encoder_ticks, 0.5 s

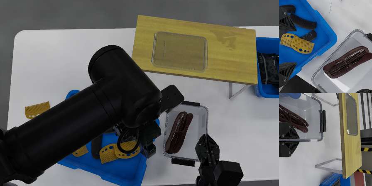R joints -1 -14 49 -120 -41 28 -73, 406 -19 128, 81 -8 -57, -13 -99 -5, 4. L joints -93 42 -93 -96 102 89 13, 404 189 157, -4 4 -100, -82 -57 1, 70. Camera 294 210 869, 33 -4 -94, 0 -100 4
2037,1894,2605,682,1580,2364,1222,4,992,2527,993,957,3203,3063,2195,70

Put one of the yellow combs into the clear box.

2037,1894,2605,682,1580,2364,1222,0,969,2606,812,789,2798,2875,1852,75
